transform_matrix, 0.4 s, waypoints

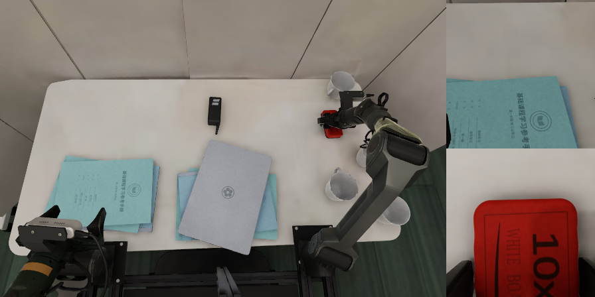R 446 -460 13, 36 2 -93, 3 -100 -1, 65. L 98 285 249, 84 -10 -53, -8 -99 6, 100. Camera -8 1 864, 38 -6 -92, -4 -100 5
right matrix: 0.934 0.035 0.355 0.446 0.028 -0.999 0.024 -0.460 0.356 -0.012 -0.934 0.013; gripper: 0.065
left matrix: 0.533 -0.078 0.843 0.098 0.012 -0.995 -0.099 0.285 0.846 0.063 -0.529 0.249; gripper: 0.100

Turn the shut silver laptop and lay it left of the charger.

right matrix: 0.937 0.035 0.347 0.435 0.028 -0.999 0.024 -0.460 0.348 -0.012 -0.937 0.038; gripper: 0.084
left matrix: 0.630 -0.263 0.731 0.129 0.225 -0.839 -0.496 0.205 0.743 0.477 -0.469 0.275
